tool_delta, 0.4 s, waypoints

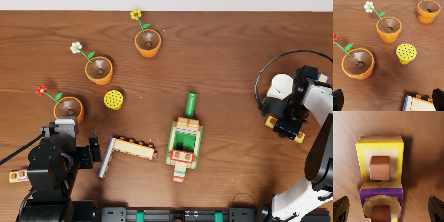R 390 874 266, 12 99 -6, 52 -1 86, 75. L -222 674 184, -2 56 83, 100 0 2, 82. Camera 901, 0 94 34, 100 0 0

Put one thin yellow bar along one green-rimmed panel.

R494497511503494499501 L500500500500500500501
